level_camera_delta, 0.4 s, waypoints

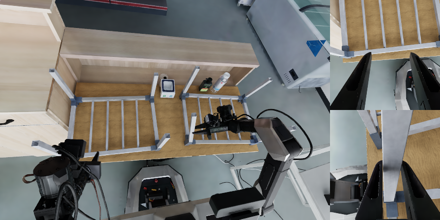R 286 730 239, -90 43 -9, 0 20 98, 20. L -144 528 77, 0 71 71, 100 -1 0, 44. Camera 947, 16 89 42, 98 -18 0

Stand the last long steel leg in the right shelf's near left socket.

R515504487515499515480 L500500500500500500499
